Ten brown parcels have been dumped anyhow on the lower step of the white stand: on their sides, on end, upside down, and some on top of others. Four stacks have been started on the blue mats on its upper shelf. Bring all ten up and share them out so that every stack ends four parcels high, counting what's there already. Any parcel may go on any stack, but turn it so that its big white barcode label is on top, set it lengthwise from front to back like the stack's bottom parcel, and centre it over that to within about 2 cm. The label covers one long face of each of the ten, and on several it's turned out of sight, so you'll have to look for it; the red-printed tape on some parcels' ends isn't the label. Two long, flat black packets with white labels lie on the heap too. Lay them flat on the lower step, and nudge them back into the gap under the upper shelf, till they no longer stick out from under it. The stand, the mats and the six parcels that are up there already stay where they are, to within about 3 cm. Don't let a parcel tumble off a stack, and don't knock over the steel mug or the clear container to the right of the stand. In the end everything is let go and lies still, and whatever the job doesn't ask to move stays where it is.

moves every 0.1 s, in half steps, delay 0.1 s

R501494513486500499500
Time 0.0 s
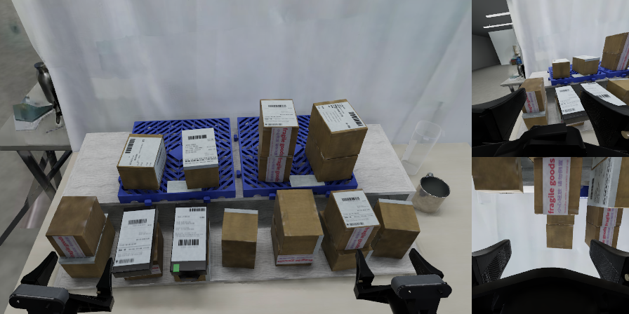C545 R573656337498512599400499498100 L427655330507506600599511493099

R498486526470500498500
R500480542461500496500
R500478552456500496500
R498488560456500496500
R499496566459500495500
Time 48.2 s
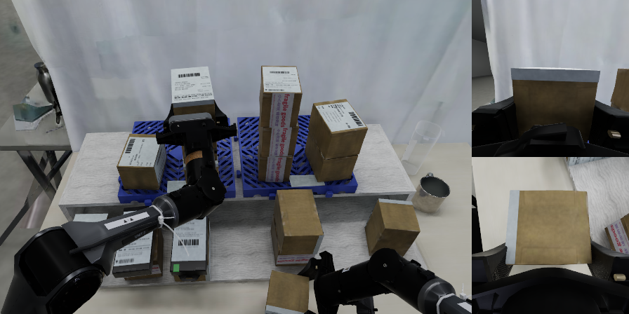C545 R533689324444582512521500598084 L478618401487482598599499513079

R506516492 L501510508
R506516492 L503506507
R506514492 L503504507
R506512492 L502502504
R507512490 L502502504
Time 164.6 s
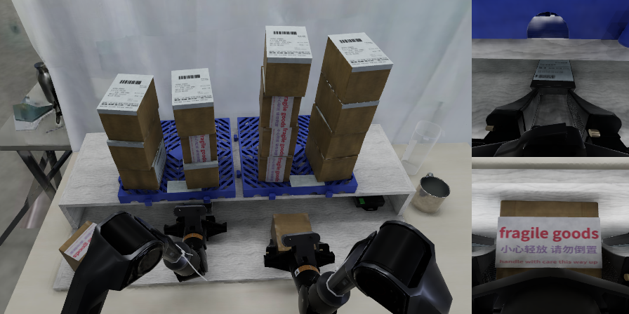C545 R535698368495550587400500495099 L474706392497540592600499503050

hold
R502500501500500500461 L501496488500498500540
R502500501500500500461 L502494477500498500540
R500500500500500500470 L500490463498498499535
R501500498500500500471 L499490450496500499516
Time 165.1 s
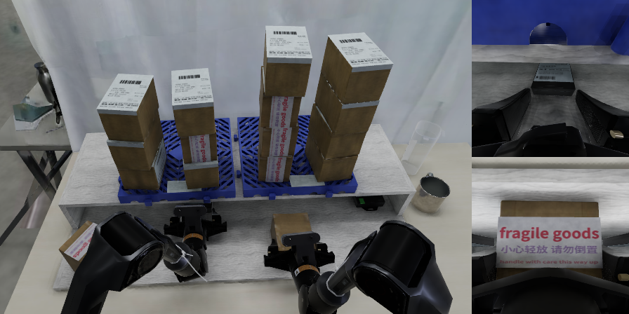C545 R535698368495550587400500495090 L474704391497538592600499504093

R501500498500500500471 L497488439494500498506
L496484433492500497500
R502480494498498496490 L492478430487504493500
R504460488496494495490 L486472431483506490500
R509454484494482488490 L481472437478510486500
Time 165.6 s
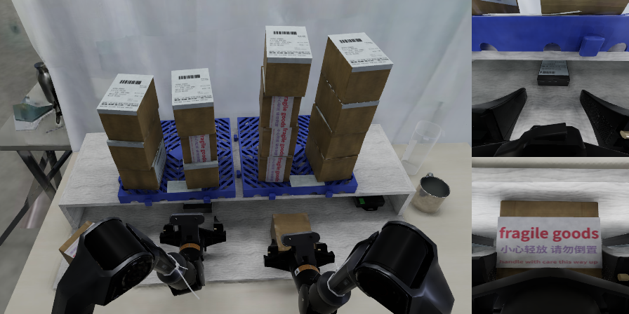C545 R535697367495553585400501493089 L473698380500541591600498501098

R516454485493472483490 L482476443473512486500
R520460490495464476490 L481478452472514485500
R516468492496458475490 L478478459472516487500
R512472494498456472490 L475478462474518488500
R511474495501456471490 L475478462474520491500
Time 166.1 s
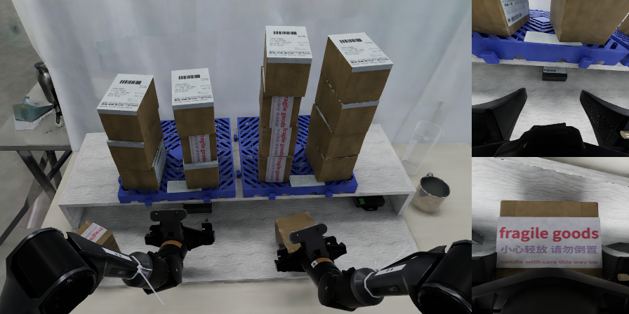C545 R539693364485562577405512472089 L469689373512552584599485495098

R511472498502458470490 L474478461475522494500
R513472502502458470490 L474478461476522495500
R513472502503458468490 L473480463477524498500
R513468507506460467490 L470482463477524501500
R510466510506460467490 L468482462478522506500
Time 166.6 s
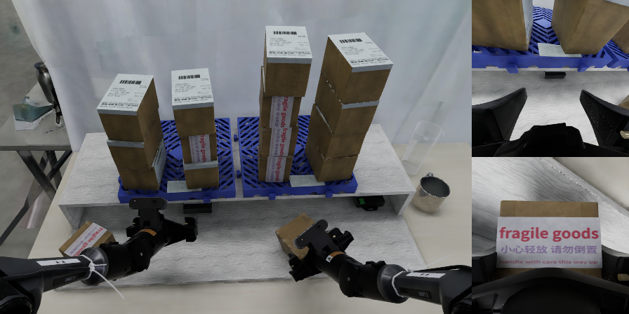C545 R542693361478570568420527446089 L462681369525560576597480484098

R512466511506460467490 L467482464478522506500
R512468511506460467490 L466478468480520510500
R512468514506460465490 L465478470482522512500
R512468514506462465490 L461482469481520513500
R511470513505462466490 L458484470479520515500
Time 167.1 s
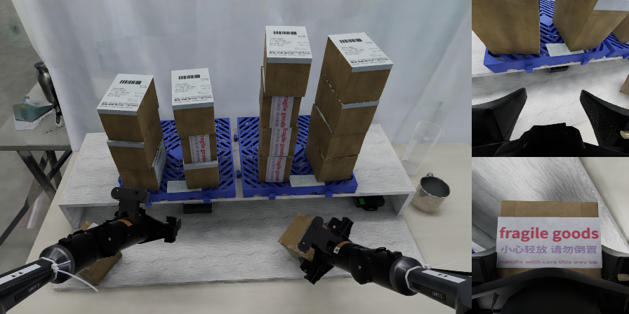C545 R545691360478577560445541427089 L453675365529570566596485475098

R512470511503462465490 L456486468478518516500
R509472511503462465490 L452490468477516518500
R509472511503464465490 L450494466476514520500
R509472511503464465490 L447498467474514518500
R508472513501464464490 L446500469473512517500
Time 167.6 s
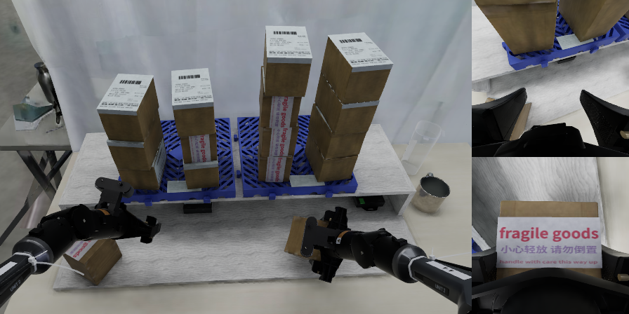C545 R548690359482584552476547415089 L442672361524580554595493468098

R505474516501464464490 L446502469473512517500
R501476516500464466490 L448508470471512516500
R499478514500464466490 L447514471468510517500
R496480512499464464490 L446516473467510515500
R496480512499464464490 L446516473467510515500
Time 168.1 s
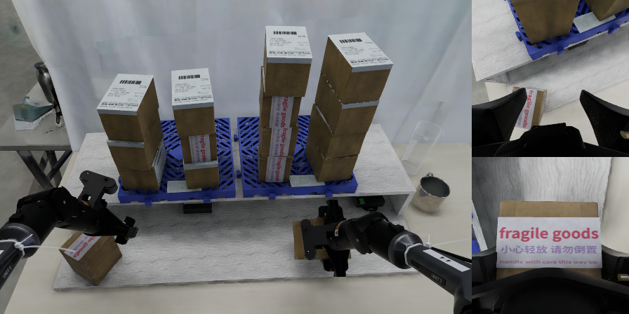C545 R551689359492589544508545411089 L429671358516590541593500464098

R495482514497464466490 L447518474466510513500
R495482514496464465490 L447518474466510513500
R495484511500474476490 L466516478474508506500
R495484511501478478490 L471514479475508504500
R495484511501478478490 L474514481475508504500
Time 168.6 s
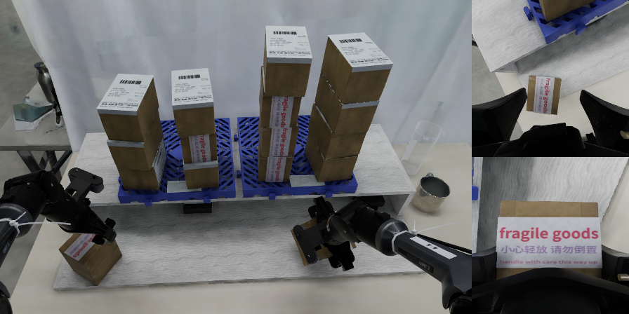C545 R553688359503592539533536413089 L419672357510596527591502459098

R492484511501478478490 L474514481475508504500
R493484510502484484490 L484514481480506503500
R493486510502486487490 L487516481482504502500
R493486510501486488490 L490518483483504500500
R493486510502486487490 L492518484483504500500
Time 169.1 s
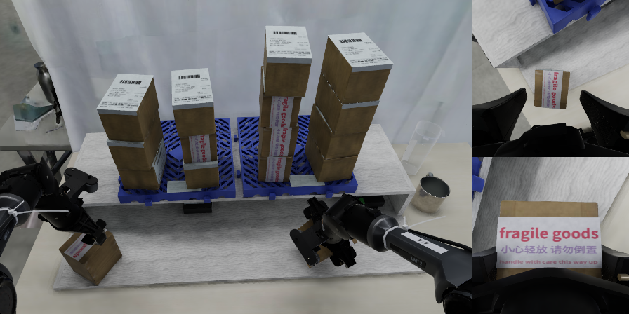C545 R553688359510592537545529416089 L414673357506598519590503456098

R493486510502486487490 L492520484483504500500
R493486510502486487490 L490518483482504502500
R495486511501486488490 L490518483482504502500
R494486508501490491490 L496514482484502498500
R494486508502492494490 L502512484487502498500
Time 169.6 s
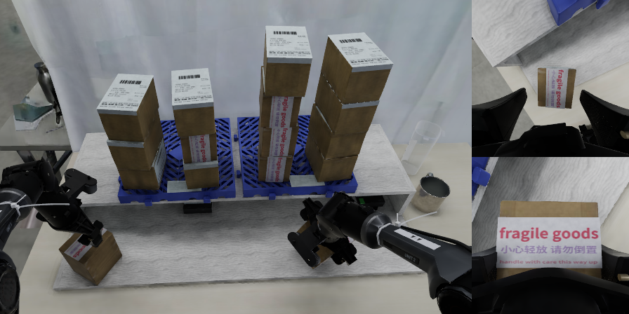C545 R553688359514592536552524418089 L411676356504599514589502454098

R494486508504494498490 L505508484490502497500
R493486510504496498490 L506508485491502496500
R493488510504496498490 L506508485491500496500
R493488510506496499490 L506508485491500496500
R495490506 L507506487492500497500
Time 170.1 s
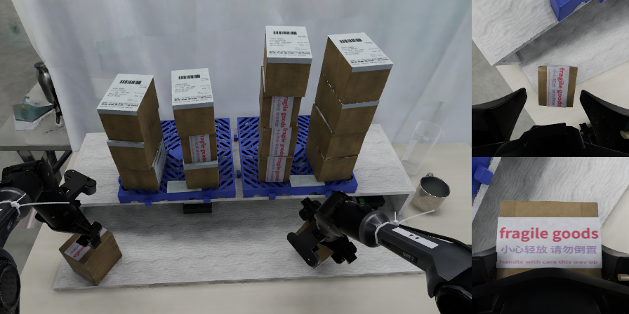C545 R553687360515592536554523419089 L411676355505599511589501454098

R496492505 L506504492494500498500
R498494503 L504502495
R498494503
R499496502
hold
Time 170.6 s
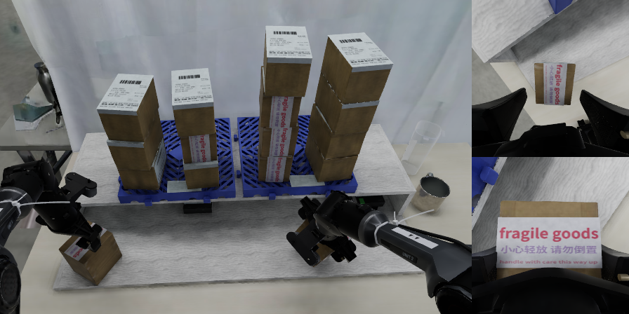C545 R553687360515592537555523420089 L411677354505599509589499454098

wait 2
R499498502498492489490 L503514502
R500498503495484479490 L505530504
R503500502492480470490 L505544504
R508508499490478463490 L505552506
R512516497489478460490 L505554506
R512520497489478460490 L507552507
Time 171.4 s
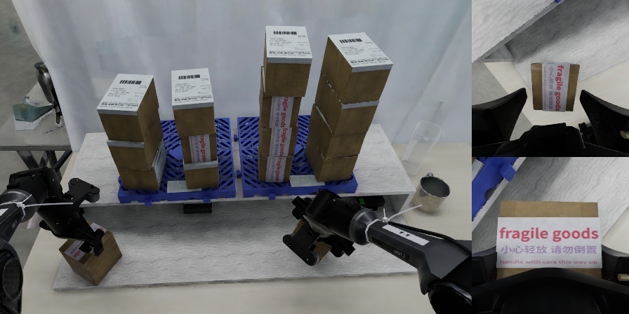C545 R552686362524589539568513428089 L411684354505600507589498454098

R511530498491486471490 L508550506
R510538497492494480490 L508546506
R511538495494498488490 L506538505
R510538493496500492490 L506530502
R511536491495502494490 L506524502
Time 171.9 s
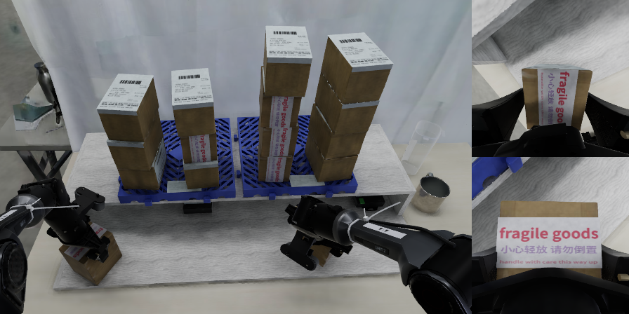C545 R553689362531587539574503433089 L411691355505600508589499454098

R509536491495502496490 L506522502
R510536490495502496490 L506520502
R511536488494502495490 L507520500
R513536489495502494490 L507520500
R513530489495502494490 L507518500
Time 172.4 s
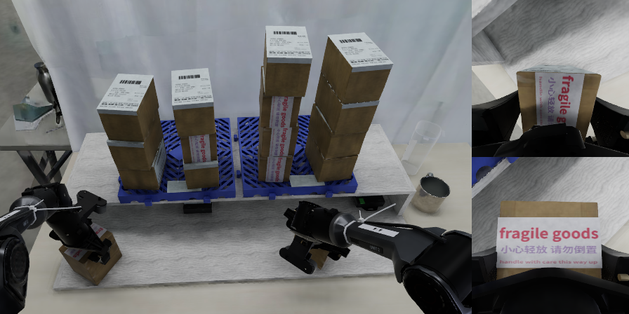C545 R553694363531587539575504434089 L412695355505600508589499454098

R513524489495502494490 L507512500
R511518488494502495490 L506508499
R511518488494502495490 L506506499
R511516488494502495490 L506506499
R511516488494502495490 L506506499
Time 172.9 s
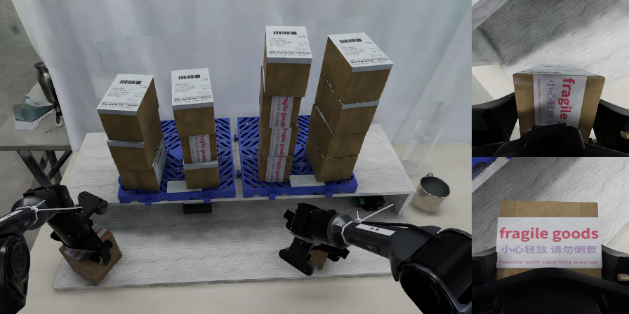C545 R553695363531587539575503434089 L412695355505600508589499454098

R511514488495502496490 L506506499
R509510491 L503504500
R506506495
hold
hold
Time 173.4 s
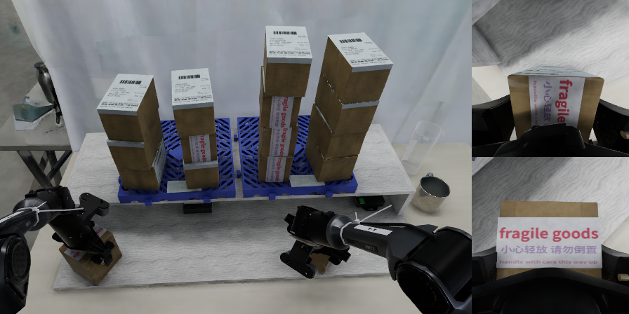C545 R554697361533587537575501433089 L412696355506599508589499454098

hold
R500500500500500500514 L500500500501500498461
R500500500500500500511 L500500500501500498461
R500500500500500500509 L500498500500500500475
L500498500500500500482
L500500500500500500482
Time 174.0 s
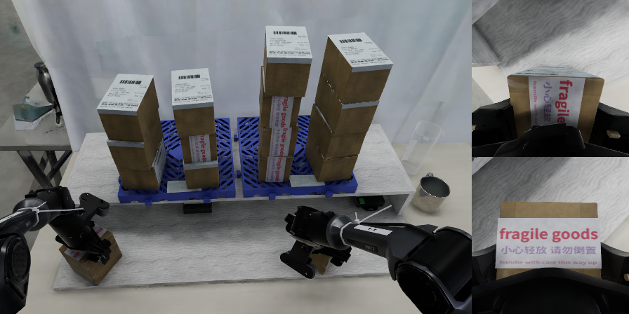C545 R554697361533587537574501433099 L413696355506599508589499454077

L498500499500500500483
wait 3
R493482493
R488464486
R483442475501508506500 L501480496
R476428468502516511500 L501460491
R479438468502526518500 L503432490507498497490
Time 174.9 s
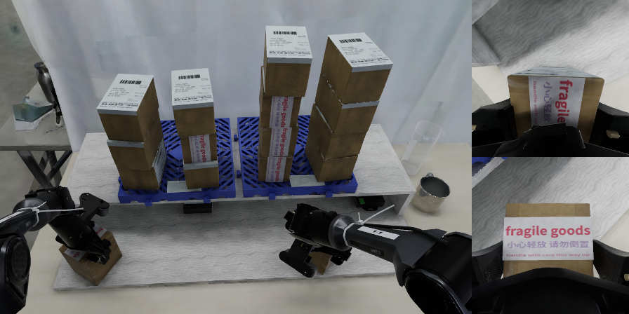C545 R552689359533587538572503431099 L413696355506600508589498454077

R485452469501532526500 L503406492514496498490
R492472480500526520500 L503416500516496499490
R493480483500526520500 L503412507523494499490
R495484486500528520500 L506406509530492497490
R495484489500528520500 L505410511530492497490
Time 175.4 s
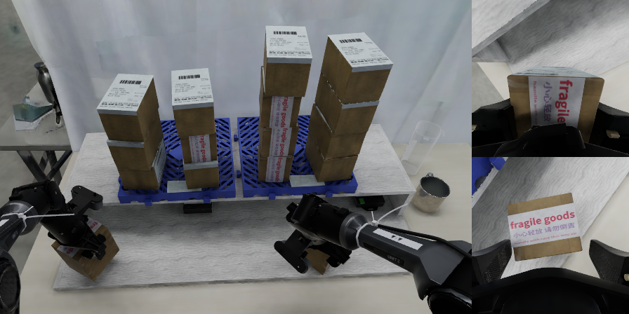C545 R549683355528590534559512420099 L414682353508598517590500456077

R497484490501532523500 L508406513535492496490
R497484490500534524500 L509400514541492495490
R497488493499528522500 L508416513535492496490
R496490495499530522500 L508414513538492495490
R496490495498534523500 L508408516541490495490
